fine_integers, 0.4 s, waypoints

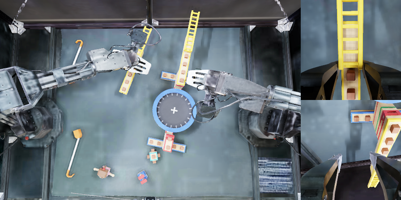R 154 -194 172, 28 -6 -96, 21 98 -1, 44. L 235 66 58, 24 -7 -97, -37 -93 -3, 31. Camera 0 -7 853, 11 1 -99, 0 -100 -1
15369,-19388,17225,2941,28409,-522,4398,23512,6580,5782,30381,-5867,3917,3064

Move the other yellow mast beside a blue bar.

15155,-19540,17060,3000,28433,-569,4530,24585,-323,4784,29720,-7428,3912,0
